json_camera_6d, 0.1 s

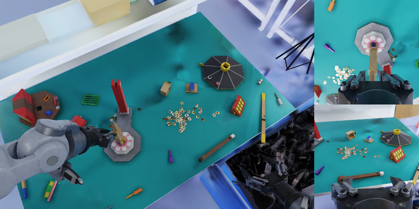R 320 193 753, -30 -40 86, 92 -35 16, 90. L -153 97 742, 28 1 96, -89 -36 26, 29. Camera 906, 0 -45 -89
{"right": {"position": [0.320, 0.193, 0.753], "rotation": [-0.234, -0.846, -0.479, 0.923, -0.348, 0.162], "gripper": 0.090}, "left": {"position": [-0.153, 0.097, 0.742], "rotation": [-0.351, 0.932, 0.087, -0.895, -0.361, 0.262], "gripper": 0.029}}

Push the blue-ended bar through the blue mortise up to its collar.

{"right": {"position": [0.320, 0.193, 0.753], "rotation": [-0.234, -0.846, -0.479, 0.923, -0.348, 0.162], "gripper": 0.090}, "left": {"position": [-0.156, 0.099, 0.740], "rotation": [-0.151, 0.987, 0.055, -0.920, -0.160, 0.357], "gripper": 0.028}}
